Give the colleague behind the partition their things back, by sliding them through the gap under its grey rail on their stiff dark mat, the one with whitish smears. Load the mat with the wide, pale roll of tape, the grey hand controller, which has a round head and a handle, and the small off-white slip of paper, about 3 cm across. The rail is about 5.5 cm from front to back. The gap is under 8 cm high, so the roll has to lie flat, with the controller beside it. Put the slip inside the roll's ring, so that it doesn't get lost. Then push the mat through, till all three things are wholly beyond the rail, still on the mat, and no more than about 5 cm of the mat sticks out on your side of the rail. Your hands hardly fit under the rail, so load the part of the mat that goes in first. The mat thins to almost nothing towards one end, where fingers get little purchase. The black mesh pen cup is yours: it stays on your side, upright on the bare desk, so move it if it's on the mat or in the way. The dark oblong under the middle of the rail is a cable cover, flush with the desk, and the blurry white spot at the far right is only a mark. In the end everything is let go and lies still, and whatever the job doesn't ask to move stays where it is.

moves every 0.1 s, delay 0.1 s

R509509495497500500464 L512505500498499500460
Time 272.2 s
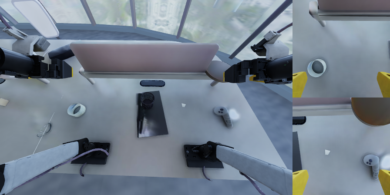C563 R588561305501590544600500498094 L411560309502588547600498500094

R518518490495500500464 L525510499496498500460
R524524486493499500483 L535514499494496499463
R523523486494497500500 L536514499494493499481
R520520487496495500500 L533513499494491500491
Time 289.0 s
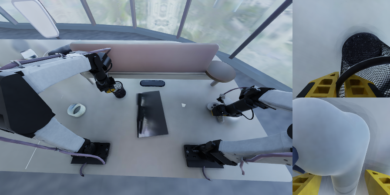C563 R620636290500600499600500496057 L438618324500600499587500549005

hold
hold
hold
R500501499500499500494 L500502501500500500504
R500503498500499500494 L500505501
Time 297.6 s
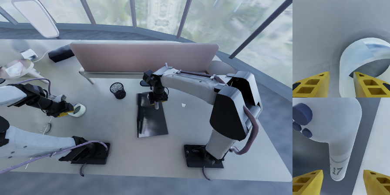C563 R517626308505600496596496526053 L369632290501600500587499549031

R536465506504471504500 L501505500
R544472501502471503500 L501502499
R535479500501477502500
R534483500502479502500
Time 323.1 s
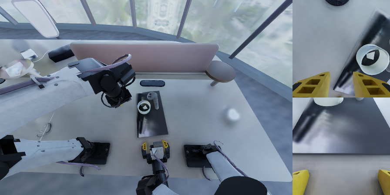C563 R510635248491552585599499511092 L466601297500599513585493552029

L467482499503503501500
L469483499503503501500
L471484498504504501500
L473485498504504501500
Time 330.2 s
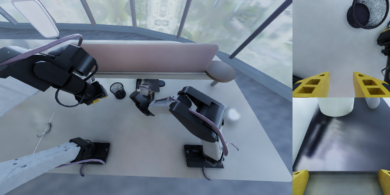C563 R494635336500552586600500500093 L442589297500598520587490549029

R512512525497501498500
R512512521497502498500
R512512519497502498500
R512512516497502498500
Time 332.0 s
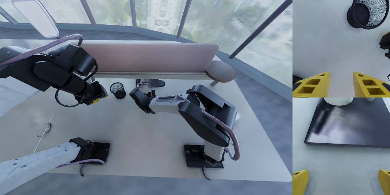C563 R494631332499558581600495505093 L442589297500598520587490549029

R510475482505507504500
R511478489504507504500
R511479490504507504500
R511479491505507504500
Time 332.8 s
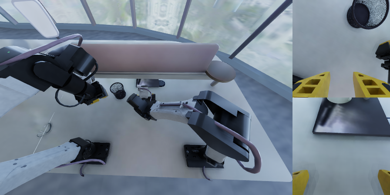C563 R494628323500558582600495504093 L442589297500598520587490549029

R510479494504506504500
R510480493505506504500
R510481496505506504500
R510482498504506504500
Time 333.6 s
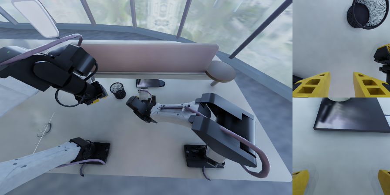C563 R495627320500558582600495504093 L442589297500598520587490549029

R509481502505506504500
R509481502505505504500
R508481502505505504500
R508481502504505504500
R508481502504506504500
R508481502505506504500
R508480502505505504500
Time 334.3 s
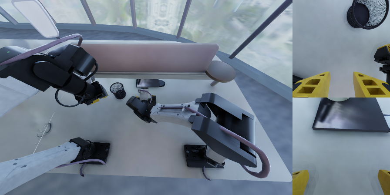C563 R495628320501558582600495503093 L442589297500598520587490549029

R500500500500500500500
hold
hold
R502498501
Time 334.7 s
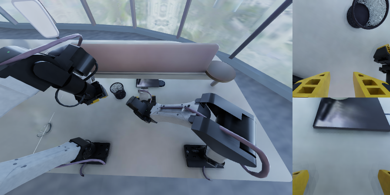C563 R495628319499559581600494505093 L442589297500598520587490549029

R502497502
R503497502
R503497502
R502497502
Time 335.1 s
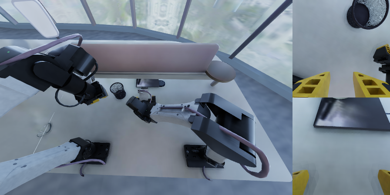C563 R495628319499559581600494505093 L442589297500598520587490549029

R502497502
R503497502
R502497502
R502497502
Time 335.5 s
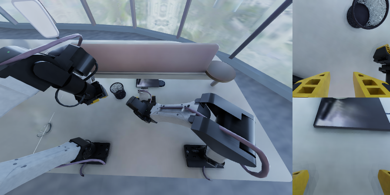C563 R495628319499559581600494505093 L442589297500598520587490549029

R502497502
R502497502
R503496502
R502496502
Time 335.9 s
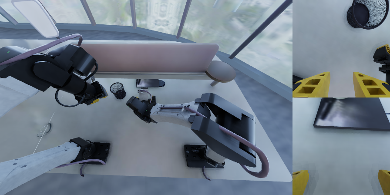C563 R495628319499559581600494505093 L442589297500598520587490549029

done
